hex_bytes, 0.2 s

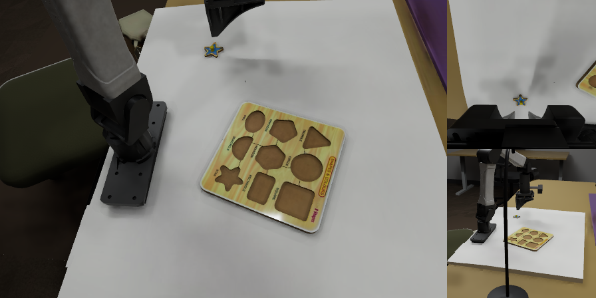R -49 346 485, 3 100 2, 4 1 -100, 30. Camera 409, -7 86 51, 100 9 0

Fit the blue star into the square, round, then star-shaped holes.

7FA7FA8188098037FE987
